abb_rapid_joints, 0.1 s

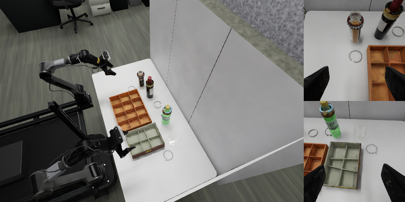R joints 9 48 -62 -2 60 3, 238 -271 340, 76 14 -64, 13 -99 -5, 82. L joints -3 57 -57 3 53 -3, 277 307 286, 62 1 -78, 3 -100 1, 82. Camera 246 -579 1133, 20 52 -83, 93 -36 0
T_ROB_R: MoveAbsJ [9.0,48.5,-61.7,-1.9,59.7,2.7], vmax, fine, tool0;
T_ROB_R: g_MoveTo 82.4;
T_ROB_L: MoveAbsJ [-2.9,56.6,-57.3,2.6,53.4,-3.5], vmax, fine, tool0;
T_ROB_L: g_MoveTo 82.5;

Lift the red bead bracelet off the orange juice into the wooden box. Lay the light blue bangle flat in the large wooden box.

T_ROB_R: MoveAbsJ [10.0,55.5,-67.0,-1.8,58.2,2.1], vmax, fine, tool0;
T_ROB_R: g_MoveTo 82.1;
T_ROB_L: MoveAbsJ [-2.2,64.0,-61.7,1.8,51.5,-2.4], vmax, fine, tool0;
T_ROB_L: g_MoveTo 81.7;
